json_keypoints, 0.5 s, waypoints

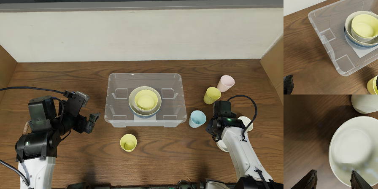R 248 -359 102, 17 -39 -91, -60 -77 21, 35. L 289 214 287, 67 -37 -64, -48 -88 0, 92. Camera 21 20 883, 49 -2 -87, -3 -100 1
{"right": {"points": [227.9, -312.3, 211.2, 264.9, -337.5, 96.5, 231.6, -379.8, 108.3]}, "left": {"points": [208.6, 258.4, 364.2, 261.9, 164.4, 287.5, 316.2, 262.7, 287.0]}}

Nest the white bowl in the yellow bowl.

{"right": {"points": [236.0, -325.6, 161.3, 273.7, -350.4, 46.6, 240.3, -393.3, 58.4]}, "left": {"points": [208.6, 258.4, 364.2, 261.7, 164.0, 287.5, 316.4, 263.1, 287.0]}}
